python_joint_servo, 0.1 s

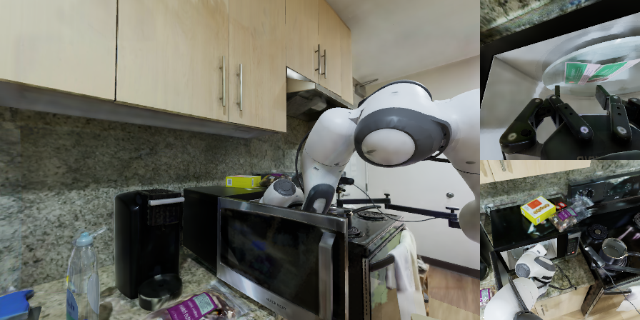R joints -144 -41 119 -123 -28 192 70, 682 -250 74, 56 -53 -64, 68 73 0, 60. Camera 327 539 353, 47 -88 4, -88 -47 0
arm.servo_j([-2.512, -0.720, 2.070, -2.140, -0.482, 3.355, 1.229])
arm.gripper.move(0.060)

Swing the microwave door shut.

arm.servo_j([-2.324, -0.660, 1.927, -2.286, -0.469, 3.340, 1.237])
